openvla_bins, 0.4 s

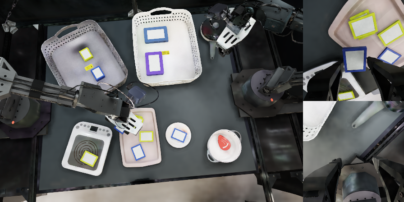R 279 -189 770, 2 29 96, 72 -67 19, 52. L -108 88 762, -2 28 96, 82 55 -15, 40. Camera 833, -1 -28 -96

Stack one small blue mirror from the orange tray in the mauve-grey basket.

128 128 128 128 128 128 249 86 47 134 129 103 40 163
